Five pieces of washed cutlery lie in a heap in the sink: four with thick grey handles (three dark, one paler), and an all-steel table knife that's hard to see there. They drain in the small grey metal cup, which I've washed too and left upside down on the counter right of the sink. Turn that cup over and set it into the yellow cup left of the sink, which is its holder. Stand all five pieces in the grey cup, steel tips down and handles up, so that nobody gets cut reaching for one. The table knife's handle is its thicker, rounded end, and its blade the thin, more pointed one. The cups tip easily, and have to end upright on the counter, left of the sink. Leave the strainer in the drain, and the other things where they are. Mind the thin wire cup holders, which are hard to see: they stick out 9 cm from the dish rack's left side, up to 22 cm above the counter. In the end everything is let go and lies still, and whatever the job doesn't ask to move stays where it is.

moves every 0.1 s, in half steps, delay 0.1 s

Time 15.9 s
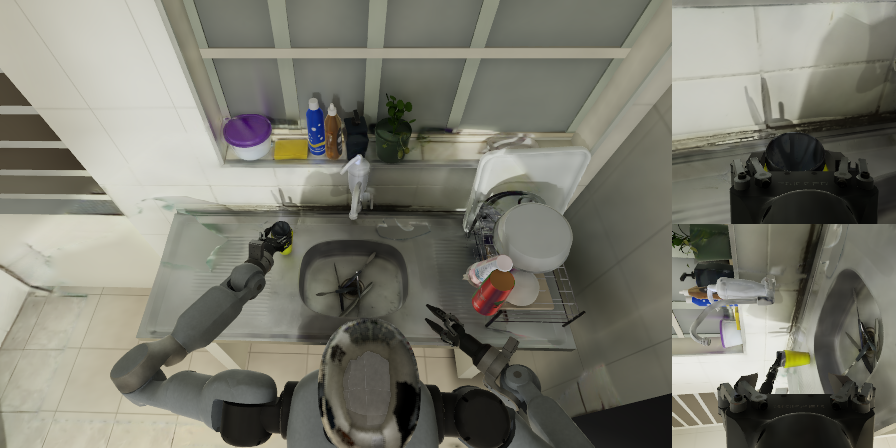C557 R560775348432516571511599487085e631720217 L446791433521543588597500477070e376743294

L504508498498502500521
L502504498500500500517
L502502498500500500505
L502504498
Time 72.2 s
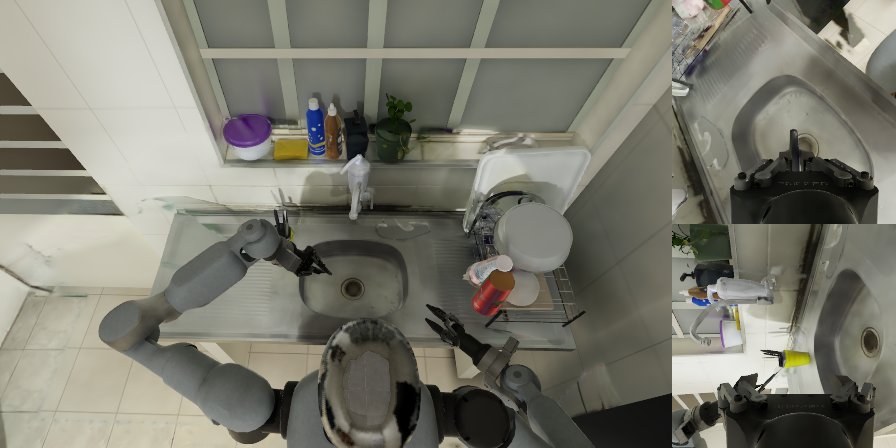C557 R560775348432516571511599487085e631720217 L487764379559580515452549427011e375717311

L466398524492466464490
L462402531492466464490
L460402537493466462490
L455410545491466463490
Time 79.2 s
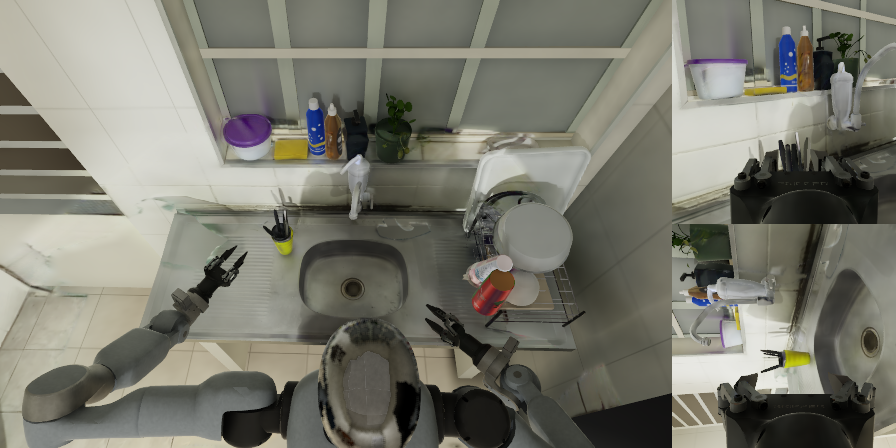C557 R560775348432516571511599487085e631720217 L421761395553504584584504446040e367691270

hold
hold
hold
hold
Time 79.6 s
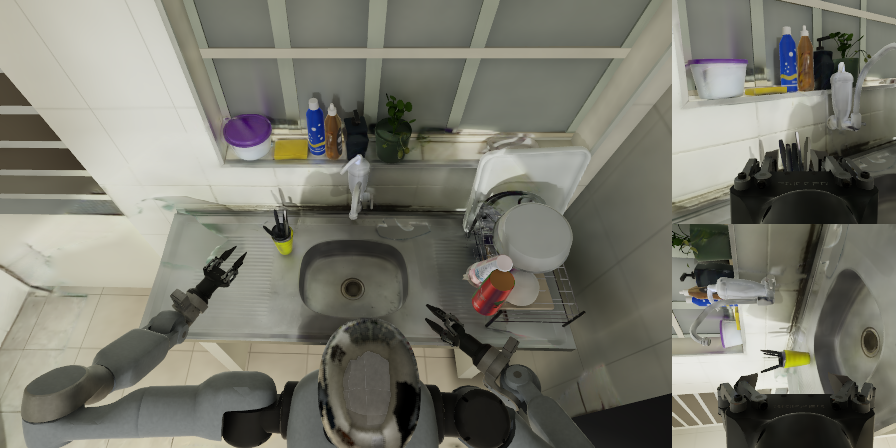C557 R560775348432516571511599487085e631720217 L421761395553504584584504446040e367690270

hold
hold
hold
hold
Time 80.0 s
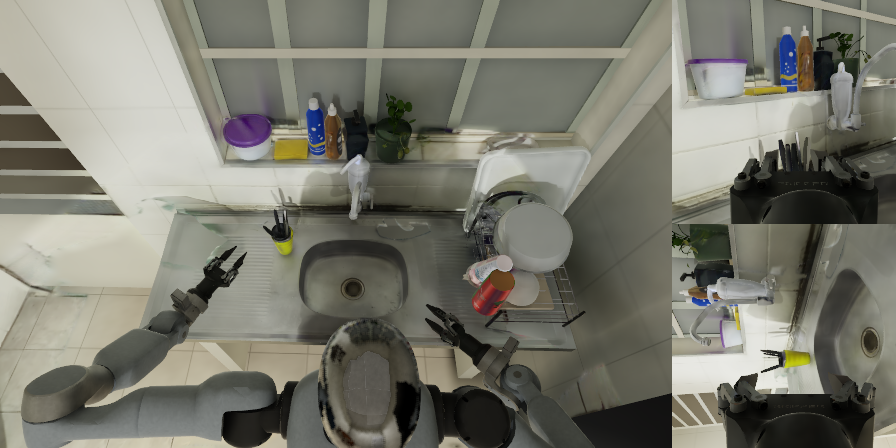C557 R560775348432516571511599487085e631720217 L421761395553504584584503446040e367690270

hold
hold
hold
hold
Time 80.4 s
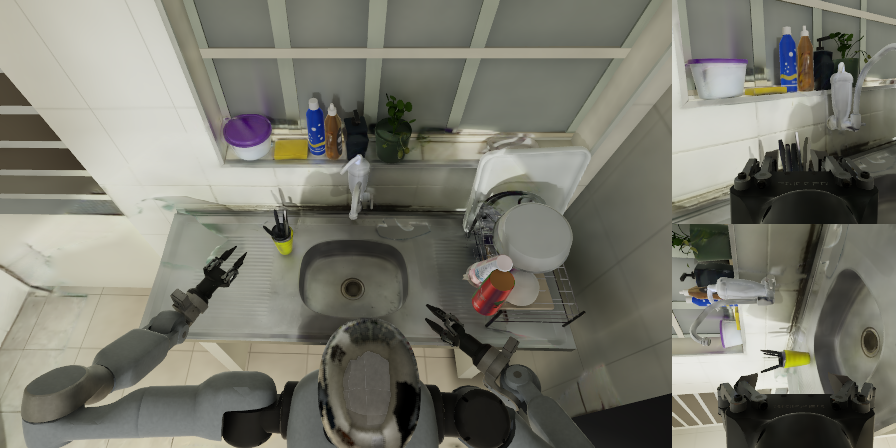C557 R560775348432516571511599487085e631720217 L421761395553504584584503446040e367690270

done
